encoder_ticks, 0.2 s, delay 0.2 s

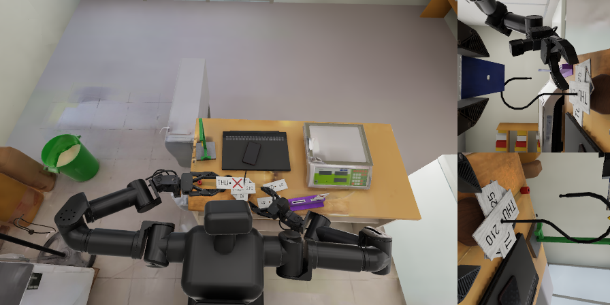R joints 139 -84 -84 -139 -42 -24 -9, 301 -129 62, 61 73 -30, 77 -64 0, 90. L joints 0 100 -17 -144 -106 15 29, 281 42 239, 9 -99 -11, 100 9 1, 55. Camera -115 -23 1255, 48 2 -88, 4 -100 0
3632,1091,1094,471,1566,1778,1942,90,2043,3189,1855,414,839,2214,2380,55

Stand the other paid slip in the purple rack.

3575,1267,1003,434,1451,1730,2196,82,2413,3419,2332,592,942,2325,2496,44
